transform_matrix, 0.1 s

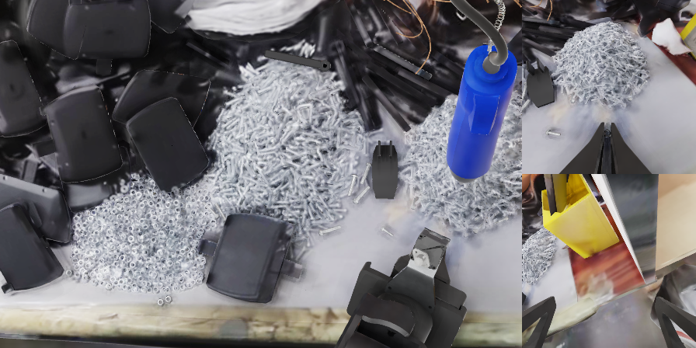R 441 -238 65, 77 -1 -63, -33 -86 -39, 99. L 537 -36 15, 74 -36 -57, -43 -90 0, 6. Camera 306 11 1139, 27 11 -96, 3 -99 -10
right matrix: 0.543 -0.326 0.774 0.441 -0.509 -0.861 -0.005 -0.238 0.668 -0.391 -0.633 0.065; gripper: 0.099
left matrix: 0.513 -0.434 0.741 0.537 -0.246 -0.901 -0.357 -0.036 0.822 0.001 -0.569 0.015; gripper: 0.006

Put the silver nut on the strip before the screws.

right matrix: 0.543 -0.326 0.774 0.440 -0.509 -0.861 -0.005 -0.238 0.668 -0.391 -0.633 0.063
left matrix: 0.514 -0.434 0.740 0.536 -0.247 -0.901 -0.356 -0.036 0.821 0.000 -0.570 0.012; gripper: 0.019
